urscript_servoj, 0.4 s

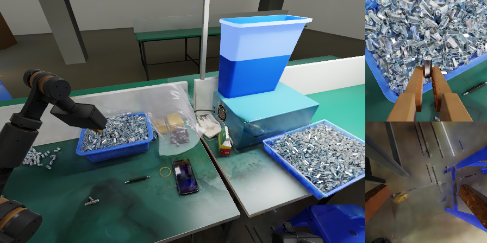R joints 117 -89 74 77 -9 -51 -158, 512 -420 -257, 52 -1 -85, -2 -100 0, 72. L joints -163 -91 116 -84 -16 107 -17, 745 322 165, 39 -10 -92, -24 -97 1, 8. Base. Camera 224 -1 590, 80 -1 -60, -3 -100 -2
servoj([2.0472, -1.5613, 1.2944, 1.3483, -0.1633, -0.8979, -2.7658]) # right
rq_move(0) # right
servoj([-2.8520, -1.5928, 2.0163, -1.4745, -0.2865, 1.8683, -0.2886]) # left
rq_move(227) # left
set_base([0.000, 0.000, 0.0000])

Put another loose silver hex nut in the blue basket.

servoj([-2.8864, -1.6175, 1.9702, -1.4152, -0.2621, 1.8344, -0.2317]) # left
rq_move(255) # left
set_base([0.000, 0.000, -0.0005])
